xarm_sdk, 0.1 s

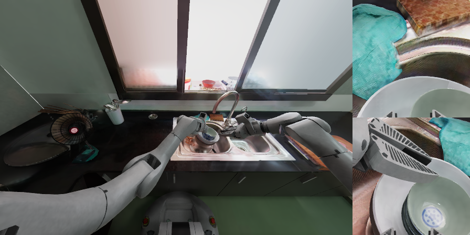R 530 -297 101, 51 48 -72, 71 -70 4, 28. L 646 -211 41, 62 -43 -66, -52 -85 6, 28. Base. Camera 53 25 615, 78 0 -62, 0 -100 0
right.set_servo_cartesian([529.6, -296.7, 100.8, 177.1, -44.1, 47.4])
right.set_gripper_position(195)
left.set_servo_cartesian([645.6, -211.0, 41.4, 174.8, -48.8, -27.7])
left.set_gripper_position(195)
base.move(0.0, 0.0, 0.0)

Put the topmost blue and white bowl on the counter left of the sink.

right.set_servo_cartesian([530.9, -294.4, 98.5, 177.2, -43.5, 48.0])
right.set_gripper_position(200)
left.set_servo_cartesian([649.3, -212.1, 37.4, 174.7, -48.6, -27.7])
left.set_gripper_position(201)
base.move(-0.3, 0.0, 0.0)
